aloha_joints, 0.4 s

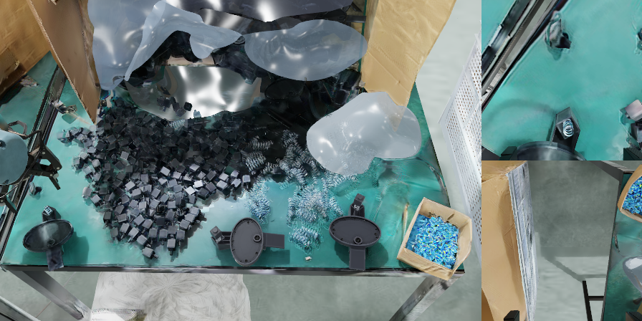R joints 44 -127 111 -96 -71 -41, 372 -542 411, 47 -1 -88, 2 100 0, 88. L joints 76 -87 122 -117 -99 131, 419 470 91, -17 -12 -98, 59 -81 0, 88. Camera -1 -4 842, 56 7 -82, 4 -100 -5
[1.334, -1.512, 2.124, -2.043, -1.729, 2.288, 1.00, 0.775, -2.211, 1.940, -1.668, -1.243, -0.710, 1.00]

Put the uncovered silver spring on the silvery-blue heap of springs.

[1.302, -1.527, 2.180, -2.134, -1.679, 2.250, 0.54, 0.775, -2.211, 1.940, -1.668, -1.243, -0.710, 1.00]
